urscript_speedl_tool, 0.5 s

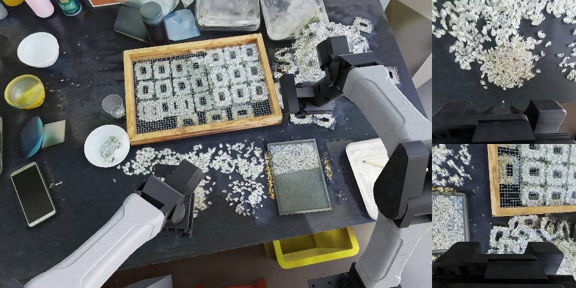R 266 715 372, -22 96 16, -11 -19 98, 30. L -105 733 32, -1 100 -1, 100 1 -7, 38. Camera 763, -1 94 34, 100 1 0

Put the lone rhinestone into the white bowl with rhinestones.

speedl(in_tool([-0.002, -0.003, 0.017, 0.00, 0.00, 0.00]), a=5) # right
rq_move(154) # right
speedl(in_tool([0.000, 0.001, 0.018, 0.00, 0.01, 0.00]), a=5) # left
rq_move(165) # left
